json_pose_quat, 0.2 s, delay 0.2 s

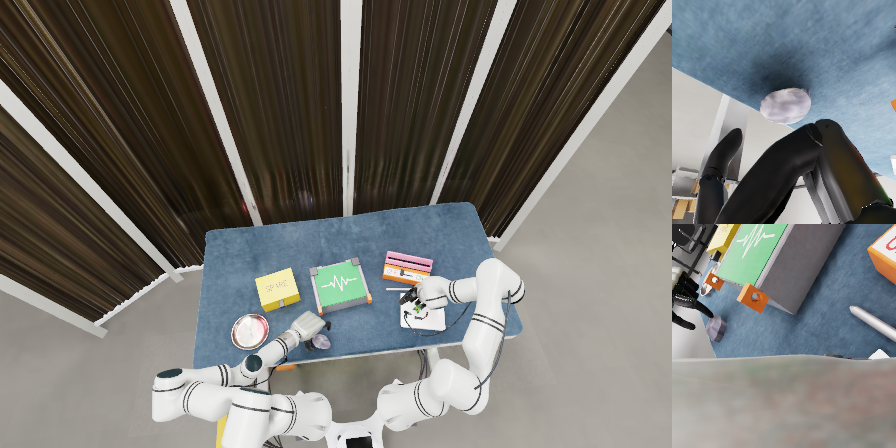R 348 -215 74, 14 84 -52, 57 -50 -66, 27, tips -18 97 109, -35 120 134, -30 86 77, -42 85 60, -61 80 54. L 253 89 53, -36 -37 -86, 71 -70 0, 80, tips 15 79 129, 33 146 144, 31 83 84, 45 84 68, 61 80 58. Camera -95 34 1296, 55 -3 -83, -10 -99 -3
{"right": {"position": [0.348, -0.215, 0.074], "rotation": [0.445, -0.841, -0.228, -0.205], "gripper": 0.027, "thumb": [-0.018, 0.097, 0.109], "index": [-0.035, 0.120, 0.134], "middle": [-0.030, 0.086, 0.077], "ring": [-0.042, 0.085, 0.060], "little": [-0.061, 0.080, 0.054]}, "left": {"position": [0.253, 0.089, 0.053], "rotation": [0.103, 0.889, 0.373, -0.245], "gripper": 0.080, "thumb": [0.015, 0.079, 0.129], "index": [0.033, 0.146, 0.144], "middle": [0.031, 0.083, 0.084], "ring": [0.045, 0.084, 0.068], "little": [0.061, 0.080, 0.058]}}

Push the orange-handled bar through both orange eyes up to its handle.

{"right": {"position": [0.359, -0.271, 0.070], "rotation": [0.358, -0.848, -0.349, -0.177], "gripper": 0.039, "thumb": [-0.018, 0.096, 0.110], "index": [-0.035, 0.121, 0.135]}, "left": {"position": [0.253, 0.088, 0.053], "rotation": [0.103, 0.889, 0.372, -0.246], "gripper": 0.086, "little": [0.061, 0.081, 0.057]}}
